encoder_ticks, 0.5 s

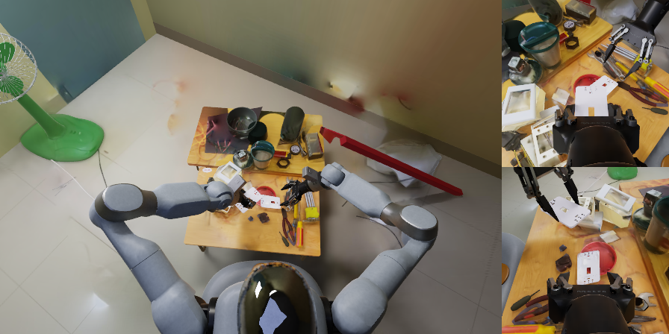R joints 13 42 -75 80 52 -15 -47, 507 -101 89, 1 63 -78, 98 -15 -10, 77. L joints -50 -56 110 -110 -113 20 -11, 486 42 144, 32 -39 -87, -76 -65 1, 66. Camera -20 40 1352, 48 0 -88, -2 -100 -1
2200,2524,1198,2961,2639,1876,1515,77,1481,1408,3296,799,767,2271,1924,66

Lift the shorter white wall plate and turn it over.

2198,2542,1207,3014,2594,1793,1590,78,1480,1408,3296,799,767,2271,1924,25
